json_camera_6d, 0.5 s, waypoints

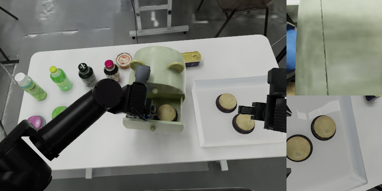R 385 57 774, 11 6 99, 98 12 -12, 81. L -2 58 848, 9 23 97, 98 13 -13, 70. Camera 909, -6 -43 -90
{"right": {"position": [0.385, 0.057, 0.774], "rotation": [0.130, -0.991, 0.044, 0.985, 0.123, -0.121], "gripper": 0.081}, "left": {"position": [-0.002, 0.058, 0.848], "rotation": [0.156, -0.965, 0.210, 0.983, 0.131, -0.126], "gripper": 0.070}}

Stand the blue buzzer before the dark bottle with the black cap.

{"right": {"position": [0.385, 0.057, 0.774], "rotation": [0.130, -0.991, 0.045, 0.985, 0.123, -0.121], "gripper": 0.081}, "left": {"position": [-0.006, 0.029, 0.791], "rotation": [0.155, -0.965, 0.212, 0.984, 0.131, -0.124], "gripper": 0.056}}
